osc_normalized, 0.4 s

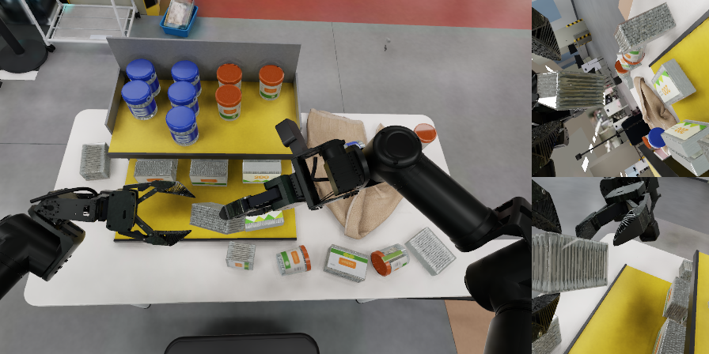R 368 29 233, -13 78 -61, 35 -55 -76, 69. L 377 104 223, 0 -97 -22, 88 -11 47, 71. Camera 149 -2 866, 44 -6 -89, -2 -100 6

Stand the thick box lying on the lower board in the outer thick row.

[0.000, 0.000, 0.000, 0.000, 0.000, 0.000, 0.40, 0.001, -0.046, -0.007, 0.000, -0.007, -0.002, 0.36]
